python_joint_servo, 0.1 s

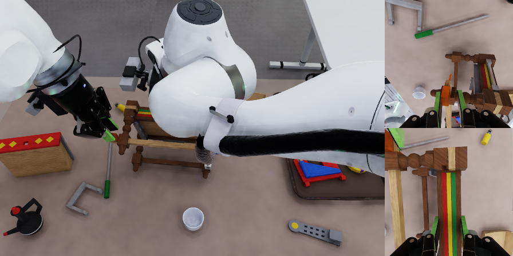R joints 41 5 1 -110 0 133 -43, 500 20 187, 22 19 -96, 97 -10 20, 36. L joints -36 -16 13 -131 -20 123 -97, 436 156 195, -1 -36 -93, 100 -7 1, 28. Camera 12 -52 743, 63 2 -78, 3 -100 0
right.servo_j([0.708, 0.079, 0.019, -1.926, 0.003, 2.320, -0.756])
right.gripper.move(0.036)
left.servo_j([-0.632, -0.281, 0.228, -2.286, -0.349, 2.140, -1.701])
left.gripper.move(0.028)

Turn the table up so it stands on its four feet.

right.servo_j([0.747, 0.017, 0.028, -2.016, -0.248, 2.419, -0.539])
right.gripper.move(0.000)
left.servo_j([-0.623, -0.318, 0.244, -2.253, -0.291, 2.062, -1.624])
left.gripper.move(0.029)
